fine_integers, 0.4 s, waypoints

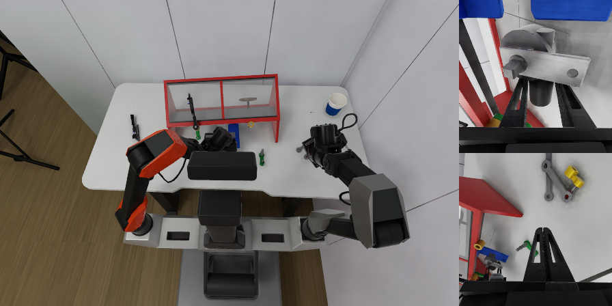R 250 -294 126, 62 2 -79, -67 -52 -54, 0. L 341 68 34, 77 -5 -64, -64 -5 -76, 32. Camera -194 -37 892, 48 3 -87, 4 -100 -2
24953,-29427,12582,-23462,13080,-7929,0,34103,6820,3370,-17479,16959,-8692,3170

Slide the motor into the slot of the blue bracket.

24995,-29444,12584,-23463,13075,-7996,0,34262,5703,3346,-17539,17038,-8704,0
